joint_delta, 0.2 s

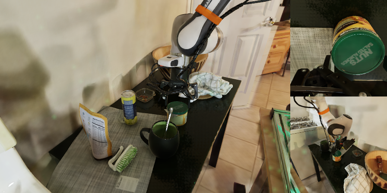R joints -50 17 39 -141 7 149 -118, 460 -38 78, -3 25 -97, -99 -17 -1, 88. Camera 302 575 540, 37 -75 -55, -91 -41 -5

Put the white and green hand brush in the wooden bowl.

R508464517510516469531500
